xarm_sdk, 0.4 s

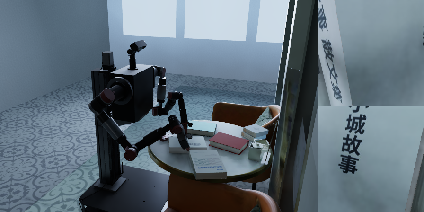R 426 -37 52, 12 59 -80, 50 -73 -46, 70. L 385 84 56, 35 -62 -70, 19 -69 70, 70. Base. Head 0 51. Camera 877 -1630 909, -35 87 -34, 93 37 0
right.set_servo_cartesian([425.7, -37.4, 51.8, -149.9, -22.8, 22.0])
right.set_gripper_position(850)
left.set_servo_cartesian([384.9, 84.5, 56.1, 135.2, -7.3, 22.3])
left.set_gripper_position(846)
base.move(0.0, 0.0, 0.0)
head.move(0.0, 51.5)

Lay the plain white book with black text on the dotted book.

right.set_servo_cartesian([423.9, -31.0, 50.4, -150.3, -22.6, 21.8])
left.set_servo_cartesian([387.2, 75.9, 54.2, 135.6, -7.3, 22.1])
left.set_gripper_position(850)
base.move(-0.2, 0.0, 0.0)
head.move(0.0, 51.4)
